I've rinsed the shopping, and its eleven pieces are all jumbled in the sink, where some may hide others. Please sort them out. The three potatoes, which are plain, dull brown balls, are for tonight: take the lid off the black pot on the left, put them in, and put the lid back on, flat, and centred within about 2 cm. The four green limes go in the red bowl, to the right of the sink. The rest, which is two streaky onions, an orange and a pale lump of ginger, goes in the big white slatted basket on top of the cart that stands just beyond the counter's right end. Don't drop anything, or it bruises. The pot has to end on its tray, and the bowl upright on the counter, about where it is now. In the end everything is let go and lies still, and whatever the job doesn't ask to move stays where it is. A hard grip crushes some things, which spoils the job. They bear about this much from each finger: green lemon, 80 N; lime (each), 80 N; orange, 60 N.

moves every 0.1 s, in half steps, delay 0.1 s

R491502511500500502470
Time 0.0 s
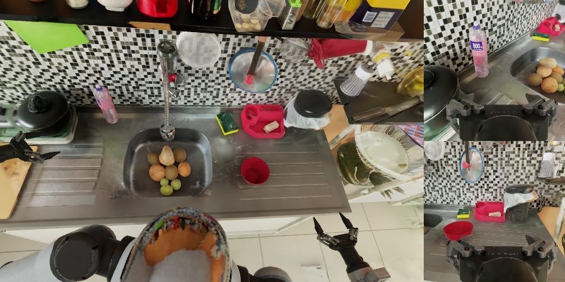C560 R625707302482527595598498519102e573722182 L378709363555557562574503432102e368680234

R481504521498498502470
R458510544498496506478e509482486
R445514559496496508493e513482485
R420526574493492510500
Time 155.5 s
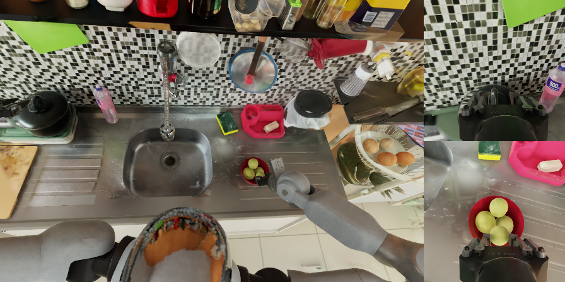C560 R576737345497589545594488531034e637634249 L350687393509552585599501489040e373613248

R504526498
R502514500
R500506498e496490506
Re496490504
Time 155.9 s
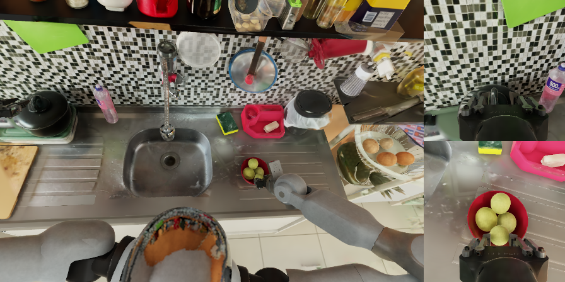C560 R576741345497589545594488531034e635630253 L350687393509552585599501489040e373613248

hold
hold
hold
R498500500500498500514
R498500500500500500514
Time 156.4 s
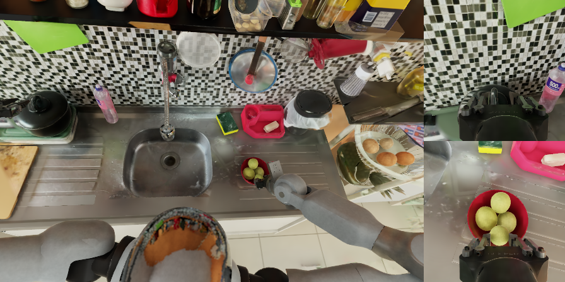C560 R576741345497589545594488532034e635629253 L350687393509552585599501489040e373613248

R500500500500500500511
hold
hold
hold
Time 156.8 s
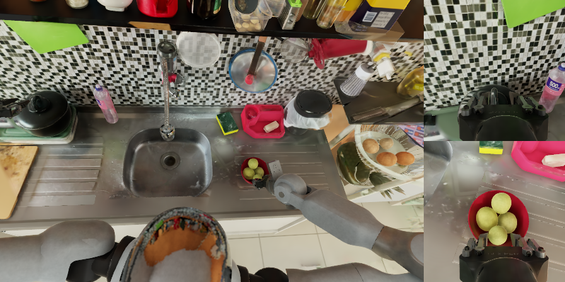C560 R576741345497589545594488532046e635629253 L350687393509552585599501489040e373613248

hold
R500492498
R500484496
R498468494e487464487
R498458492e483452483
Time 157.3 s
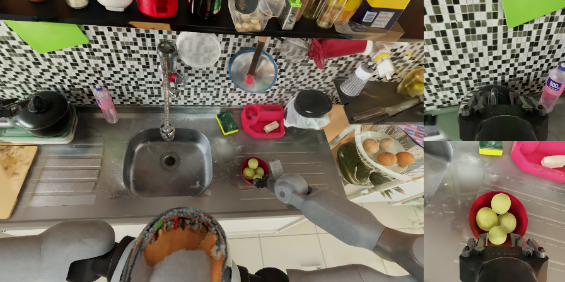C560 R576739344496590544594488532046e634628251 L350687393509552585599501489040e373613248

R498440492
R497432488
R493426478
R490426468e483460439
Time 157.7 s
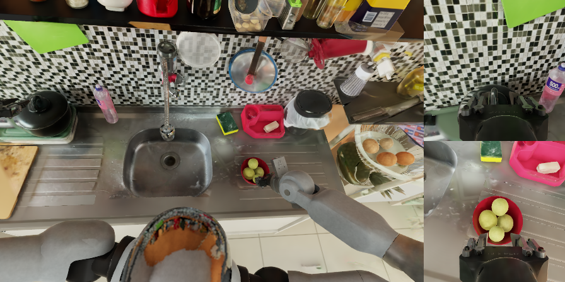C560 R576727341497590544594488532046e632621245 L350687393509552585599501489040e373613248

R488438467e475452445
R494450468
R495468474
R495476482e477466473
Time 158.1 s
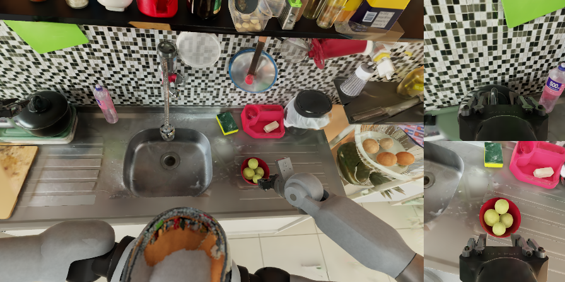C560 R574716335497590544594488532046e629615234 L350687393509552585599501489040e373613248

R497488490e477466487
R504496498
hold
hold
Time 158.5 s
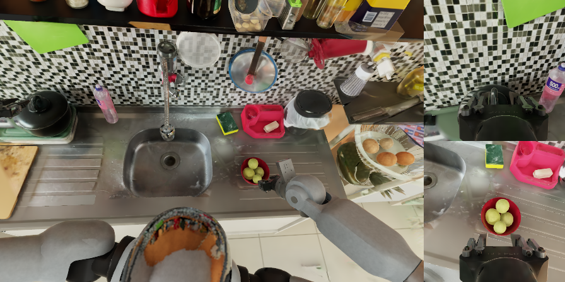C560 R573714333497589545594488532046e627611231 L350687393509552585599501489040e373613248

hold
hold
hold
hold
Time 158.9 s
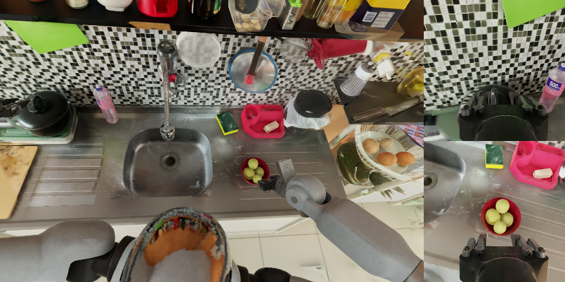C560 R573714333497589545594488532046e627611231 L350687393509552585599501489040e373613248

hold
hold
hold
hold
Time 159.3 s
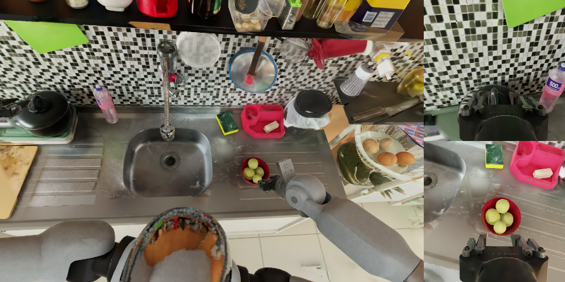C560 R573714333497589545594488532046e627611231 L350687393509552585599501489040e373613248

hold
hold
hold
hold
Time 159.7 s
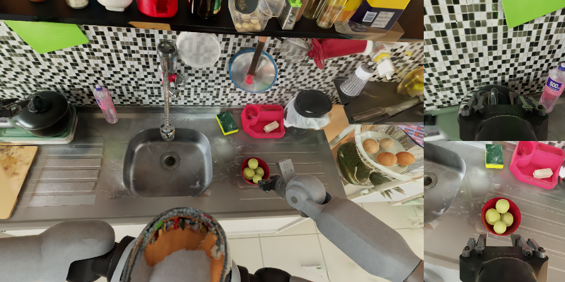C560 R573714333497589545594488532046e627611231 L350687393509552585599501489040e373613248

done
